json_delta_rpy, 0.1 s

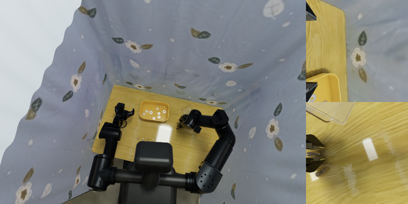R 388 -215 18, 7 15 -99, -88 48 1, 16. L 458 219 161, 80 -15 -58, -18 -98 1, 107. Camera 64 6 1420, 34 1 -94, 8 -100 2

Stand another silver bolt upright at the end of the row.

{"right": {"position": {"x": 0.2, "y": 0.2, "z": -0.7}}}
